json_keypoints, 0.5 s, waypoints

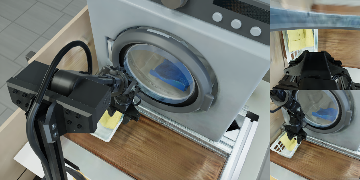R 255 60 101, 2 15 -99, 4 -99 -15, 29. Camera -6 -139 715, 47 28 -84, 51 -86 0
{"arm": {"points": [253.5, 42.5, 219.9, 254.4, 84.4, 104.9, 256.3, 36.2, 97.6]}}

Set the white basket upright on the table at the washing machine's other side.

{"arm": {"points": [254.5, 44.0, 193.4, 254.1, 87.6, 78.8, 256.9, 38.2, 71.0]}}
